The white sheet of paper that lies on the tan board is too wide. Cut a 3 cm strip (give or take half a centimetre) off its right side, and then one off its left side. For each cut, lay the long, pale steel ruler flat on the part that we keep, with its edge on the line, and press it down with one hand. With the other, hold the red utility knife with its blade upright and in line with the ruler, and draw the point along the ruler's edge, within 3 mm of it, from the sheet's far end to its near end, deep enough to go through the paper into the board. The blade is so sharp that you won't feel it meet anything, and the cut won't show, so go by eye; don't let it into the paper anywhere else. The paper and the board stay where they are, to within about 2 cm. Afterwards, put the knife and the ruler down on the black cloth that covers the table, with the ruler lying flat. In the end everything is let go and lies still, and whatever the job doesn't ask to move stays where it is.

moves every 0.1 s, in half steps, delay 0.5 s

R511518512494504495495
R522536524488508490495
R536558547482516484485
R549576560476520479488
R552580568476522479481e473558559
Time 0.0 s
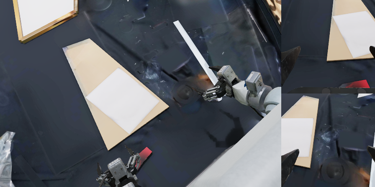C570 R552721346438558553565500576102e665645255 L475725280460560569585497553102e544645152

R552580571476522479487e473556572
R552584568474520478482
R551582570474520478487
R552584565475518476483e526490691
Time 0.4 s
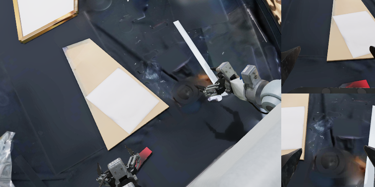C570 R558732351448570549570503571091e662650258 L475725280460560569585497553102e544645152

R553586561477516475488e502490667
R541586548482512482488
R529584540488508487493
R517570517492506493500e477508546
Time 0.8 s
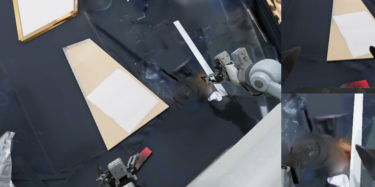C570 R568749363466585540582506557070e658660275 L475725280460560569585497553102e544645152

R509552508e489498541
R506528502
R503510500
hold
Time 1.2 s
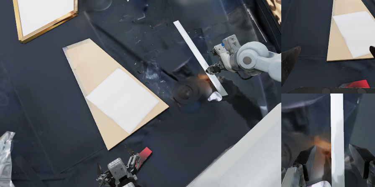C570 R577766374483594529588502547053e659659304 L475725280460560569585497553102e544645152

hold
hold
R502516501
R503532503
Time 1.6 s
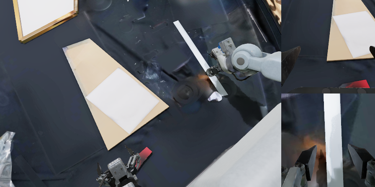C570 R579774375485595527589501546051e656661309 L475725280460560569585497553102e544645152

R504530501498500499495e494494532
R503518500498500499495e499486538
R505510504
R501510498
R501506498e500492518
R502506494e501492517
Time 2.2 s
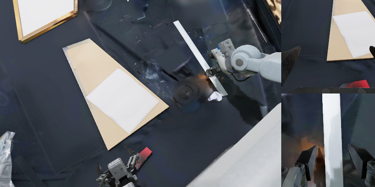C570 R579778376485595527589502545050e655661311 L475725280460560569585497553102e544645152

R504506493
R504506493
R505506494
R505506494
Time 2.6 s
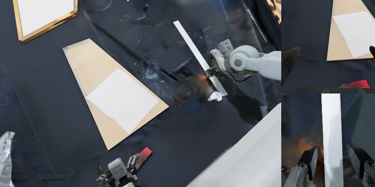C570 R579779377485595527589501546047e654659315 L475725280460560569585497553102e544645152

R504506493
R504506493
R505506494
R505506494
R504506493
R504506493
R505506494
R505504494498500499468
R504500493498500499468
R501500490498500499477 L503510500499488492500
R502502491498500499486e505484525 L507518498499476483500e511512515
R500476494500500500486e515468534 L514528502499460470494e528524532
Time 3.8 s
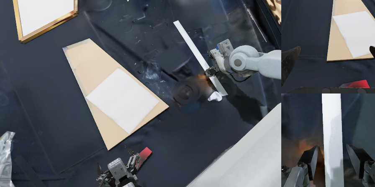C570 R579780377485595527589501546047e655658317 L475725280460560569585497553102e544645153

R501450496501498498486 L520538501500450463494
R488438495 L522538505501446459491
R484440491499496502490 L519540503500444460494e563538583
R454460471499492502490e502484523 L511538502498444462492e513542559
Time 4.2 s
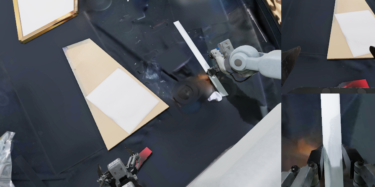C570 R579779377485595527589501545029e655657318 L475727279458563565581494558102e547647155

R428478454502488501490e482504521 L519542503500446460494
R400492430500482503490 L516540506498446462492
R391500425500480503490 L517540504497446461494e455552540
R386502421500480503490 L515538507498448462492e451550539
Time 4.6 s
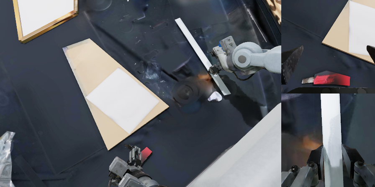C570 R579771375486595527589500545029e658652322 L479735278456576548550476583094e558653166

R389500423499482502490e437542509 L513540503498448462494
R388500422499482502490e432538515 L514542502498446462492
R385500428502480501490 L511542499498444462494e455536540
R391504425502480501490 L511544499497446463492e452532535
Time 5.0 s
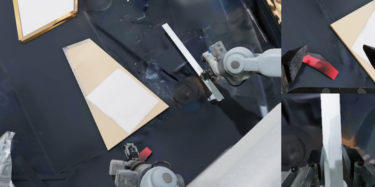C570 R565768365484595526585500553029e655654324 L483744276465589529502470595085e558662178

R393504425502482501490 L508546497493450465495
R406510435500484500490e422524515 L515550497488460477495
R418516443499486502490e424516524 L518554497482468487500e464520533
R444526470503492500490 L531560500473484501500e457520532
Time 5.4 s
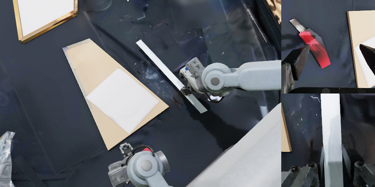C570 R543768350480595523577501564029e642663324 L488753277484597518456477587076e550671187

R463534476 L531562503466496513500
R484524489e474502509 L530538508479502506500
R494508498e490496515 L519514508e484506507
R498498506 Le485502495
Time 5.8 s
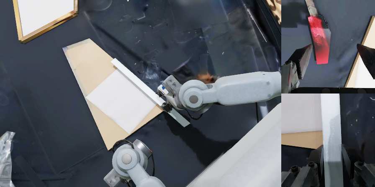C570 R523770334477595520568502573029e627671324 L491762276499600509426494567069e544676196

R499498504
hold
hold
hold
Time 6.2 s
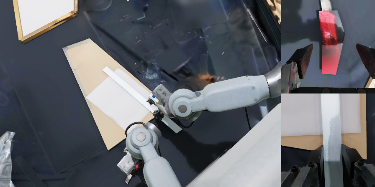C570 R516775330476595519567501574029e619673325 L496771276495600492423501563068e538679202

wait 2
R502502501
R502506504501500498490
R502508501 Le459502483
R498506499e486490525 Le446504477
R498504496e486490525 L493500499
hold
L501516498
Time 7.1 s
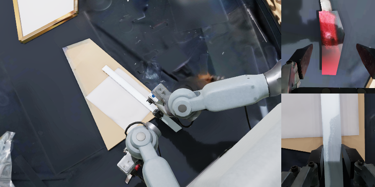C570 R516775331477595520567500574029e618672326 L496772276495600492423501564068e536679201

L503532497
R500500500498500499518 L504534495
R500500500498500499518e490490521 L503528497e460502492
R500500500500500500514e489488525 L498520499e452502488
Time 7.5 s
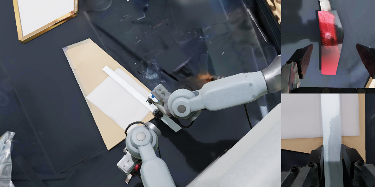C570 R516776331477595521567500574029e617671329 L496771277495600492423501564068e532680199

L493516496
R504474495497504500500 L500510497500500500460
R504446495493506502500 L498506496500500500460
R502436494481516507500 L498504496499500502466e472500492
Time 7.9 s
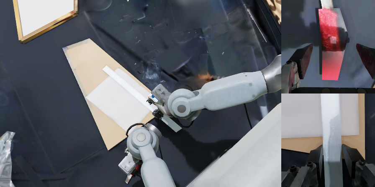C570 R516776331477595520567500574037e617671329 L497777277496600492423502564068e531680200

R507440495470526511500e539470531 L498502496499498502482e470500492
R514446499461536514500e553464530 L498478499501500498482
R516448500456542518500 L500454500503502497482
R520450498452544517506 L507442519515506492490
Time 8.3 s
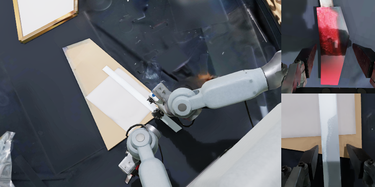C570 R517773331478596520568501573046e617669332 L497779277495600492423501564049e527680199

R523452498452544517506 L514444536526508485490
R520452501453546515506 L518444550539510476490
R523456498451546514500 L522444564549514471490
R523456498453546515500 L521444565552516470490e455480445
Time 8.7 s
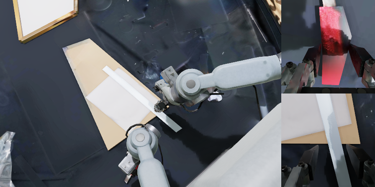C570 R520762329472596501581523555046e627664335 L497777277496600492423502564042e525680198

R527458499451546514500 L522446566553516469490e447482454
R527458497451544514500 L520448562551518468490
R527460499451544514500 L526452562550516466490
R527462497450544512506 L520456562550516466490
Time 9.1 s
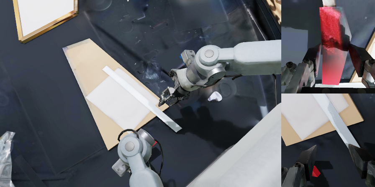C570 R524752328457588478588546514052e641657335 L502765287511598516429497570042e523678191

R527466497451544511506e543512416 L522456564550516466490
R512470489461536509505e519566348 L514470549538512474490
R496472480467530508500 L510480538525510480490
R470470474479520506500 L503492518510504488490
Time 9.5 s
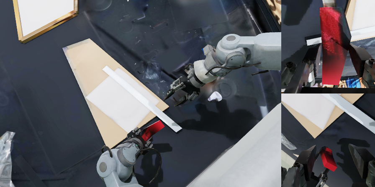C570 R527741328438571466578553468053e653652330 L509752304538577550436483575042e518676185

R452470470490512505500
R462478473495502503500e477524465 L501502496
R482488482e482518474 L501502496
R488492495 L501502496
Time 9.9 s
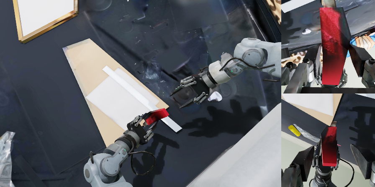C570 R531734326424555465562543434059e660655312 L514742316558547567440469574042e515678191

R490494497
R491494492
R488494492
R491496495
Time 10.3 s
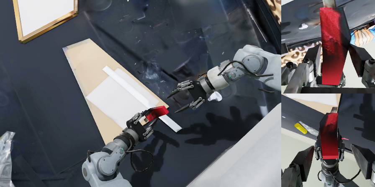C570 R526731322421551467556541428059e656663297 L514742318560543568440469573042e513678193

R495496496
R498498499
hold
hold
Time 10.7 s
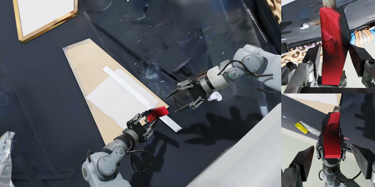C570 R526730322420551467556540427059e655664296 L514742317560543567439470574042e513678193

hold
hold
R487508491
R472514484
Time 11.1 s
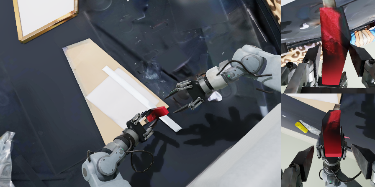C570 R525730321420550467556540427059e655664296 L514742317560543567439470574042e512678193

R466514481502502501500e463530460
R467512483e461530453
R475508486
R482508490
R488504495500500500460
R493502496499500502460e480512475
R497502500500500500466e482510474
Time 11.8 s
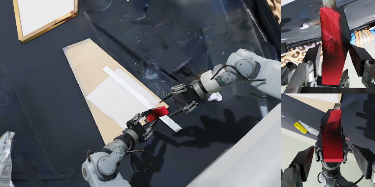C570 R520732318420551467556541428059e651668293 L514742317560543567439470574042e512678193

R499500502500502500481
R500500503500502500481 L500498500500502500526
R500500503500502500481 L500498500500502500526
L501500498500500500520e509502502
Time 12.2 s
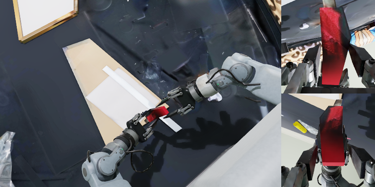C570 R517733316420550467556541428042e647670289 L514742317560543567439470574042e512678193

Re492504488 L501502496500500500506e510502501
R515502523511500496490e499500492 L487486484
R529504546521500491490 L472470471497498503500
R542506580530500486490 L457490498492488509489
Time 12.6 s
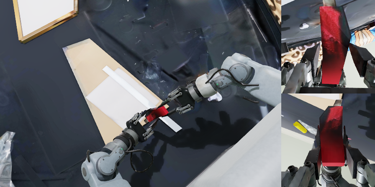C570 R516733316420550467555541427035e645671287 L514742318560543567440470574053e512678193

R546506603538500483490 L454514529488482514489
R517502609534500485490 L450540565486474520476
R485498603525500490490 L442558590483468523481e520520559
R447498599514500496490 L450562599482468521472
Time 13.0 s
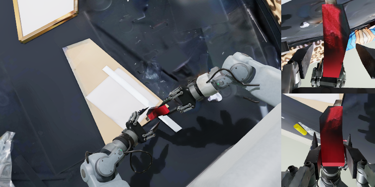C570 R519734319421554470556543429034e645671286 L513740316560543567440470574066e513678193

R424502595507500498490 L449566596480468523481
R404500594 L451564595482468521475e488512579
R398498592 L455566593480470520483e477508585
R398500592 L472566576484480518481
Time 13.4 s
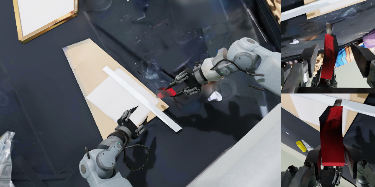C570 R525736339428568484562551440034e646670293 L501746323543557570432470567047e515679195

R398500592 L494558566491486511489
R399508574 L507560538492492503500e481498553
R398514558 L519552527e472496536
R399526529 L515540513
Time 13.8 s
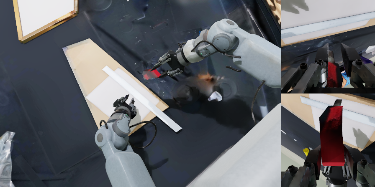C570 R509736358429569488562554443034e630675307 L489760342514572568422466553016e516682211

R400534512 L510528506
R433532492e447484528 L506516505e473496503
R463524484e479488521 L504512501e466496497
R502522483 L501514493
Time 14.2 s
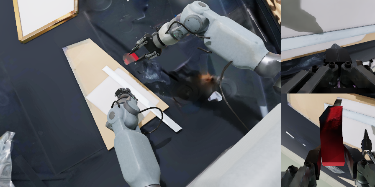C570 R489737374429569488562554443034e608676321 L487772354503577564420463547000e513683224

R517514477 L503516490
R516506485 L503514490
R505500494e510498503 L503514490e485498495
R498496499e503496508 L503512490e485498495
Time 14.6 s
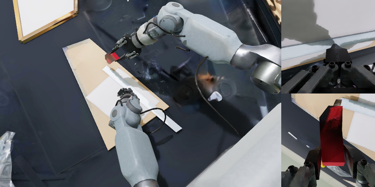C570 R472742376429569488562554443034e594673327 L489776356503577564420464547000e509682227

L503512487
R496496499 L503512487
R497496500 L502512489
L503512490
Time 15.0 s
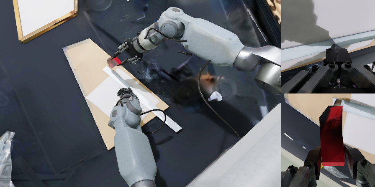C570 R474745373429570488562553443034e596674327 L488777356503576565420463547000e507682227

L503512490
L503512490
L503512490
L502512489
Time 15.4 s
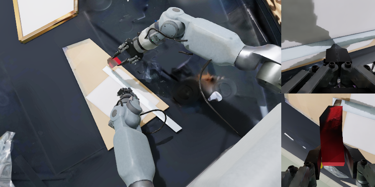C570 R474745373429570488562553443034e597673328 L488777356503576564420463548000e505681227

L502512489
L503512490
L503512490
L502512489
L502510489
R501504498 L503510490
R504508495 L503512490
R504514495 L503512490
R504518495 L502512489e477496493
R505518494e510494513 L502510489e474496494
R505516494e514494515 L503512490
R515512495 L503512490
R516506490 L503512490
